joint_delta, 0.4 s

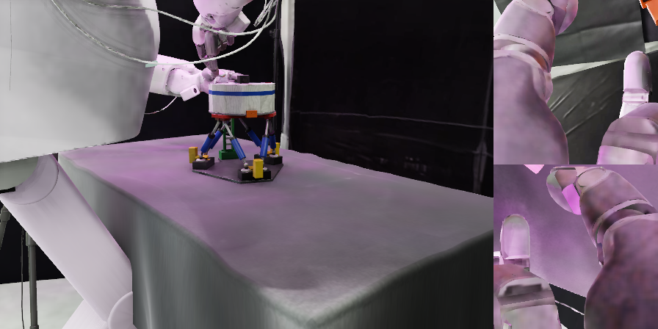R joints 100 -24 -5 101 -121 23 4, 419 109 257, 36 6 -93, -41 -89 -21, 24, tips -49 -81 195, -46 -110 194, -27 -78 95, -8 -80 90, 11 -87 79. L joints 54 -45 39 64 -53 40 19, 499 151 231, -34 -94 -4, 87 -30 -38, 42, tips -54 69 195, -52 122 195, -30 81 94, -8 84 90, 10 90 79. Camera -225 -891 267, 58 78 -22, 80 -60 0

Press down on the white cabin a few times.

R472384611550531530579503t500500500i500500500 L500500500500500500500503t500500500i500500500m500500500
